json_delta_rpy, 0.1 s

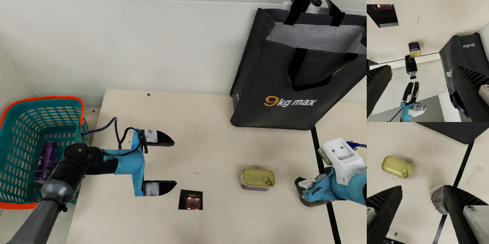R 272 -269 341, 43 9 -90, 37 -93 8, 67. L 298 100 308, 25 -80 -55, 96 14 24, 91. Camera 46 59 974, 50 2 -87, 6 -100 2

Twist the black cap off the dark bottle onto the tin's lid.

{"right": {"position": {"x": -3.5, "y": -6.8, "z": 0.7}, "rotation": {"roll": 1.0, "pitch": -0.3, "yaw": -3.9}}, "left": {"grip": 1.00}}
